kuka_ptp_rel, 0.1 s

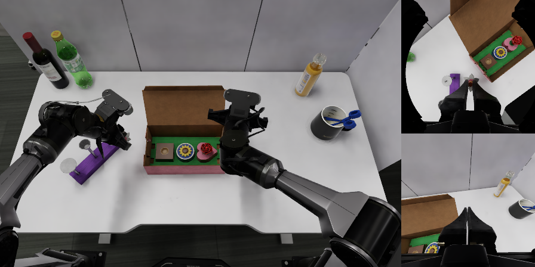R joints 49 98 -67 -71 51 98, 395 -108 235, 86 -14 -50, -17 -99 -1, 0. L joints -13 85 -63 -8 51 29, 331 212 179, 32 -18 -93, -61 -79 -6, 9. Camera -7 -13 853, 45 1 -89, 2 -100 0

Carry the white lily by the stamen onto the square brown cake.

L: PTP_REL {A1 -2.86, A2 1.11, A3 -0.61, A4 1.62, A5 -0.91, A6 -2.64}
L: GRIP(2.8)
